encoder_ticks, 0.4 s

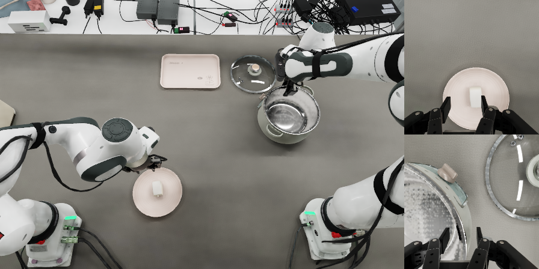R joints -3 17 11 -125 -3 140 -76, 548 -430 109, -3 2 -100, 100 -4 -3, 48. L joints -38 -16 -28 -156 -13 141 -62, 166 171 157, 0 -1 -100, 12 -99 1, 54. Camera -77 -10 1032, 40 -3 -92, -2 -100 3
2014,2243,2177,630,2011,3640,1186,48,1621,1863,1726,270,1900,3657,1346,54

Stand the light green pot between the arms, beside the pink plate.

2029,2271,2160,608,1978,3704,1206,44,1667,1790,1809,249,1916,3594,1458,54
